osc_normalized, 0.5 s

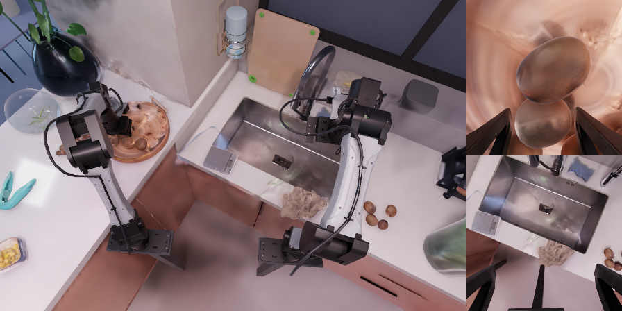R 277 -296 457, 45 1 -89, -1 -100 -2, 98. L 401 415 170, 10 0 -99, 0 -100 0, 62. Camera -141 -50 1094, 46 1 -89, 7 -100 2

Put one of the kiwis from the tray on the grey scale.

[0.000, 0.000, 0.000, 0.000, 0.000, 0.000, -1.00, -0.005, 0.002, 0.003, -0.003, 0.006, -0.001, -0.07]
